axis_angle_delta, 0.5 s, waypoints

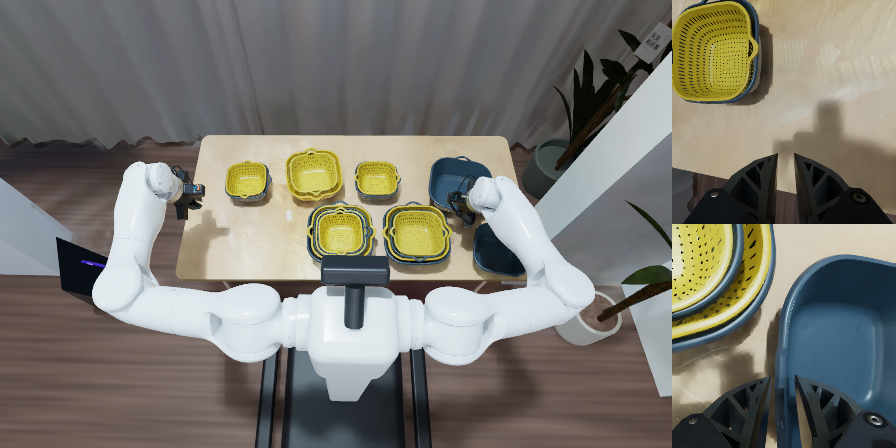R 472 -374 85, 35 10 -93, 93 -19 32, 17. L 446 471 151, 29 -19 -94, -96 -7 -28, 12. Camera -193 31 1240, 46 0 -89, 1 -100 0

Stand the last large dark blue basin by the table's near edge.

right position: 0.2 0.0 -0.3; rotation: 0.04 -0.98 -0.22 0.3; gripper: 0.0
left position: 0.0 0.0 0.0; rotation: -0.50 0.55 -0.67 0.1; gripper: 1.1
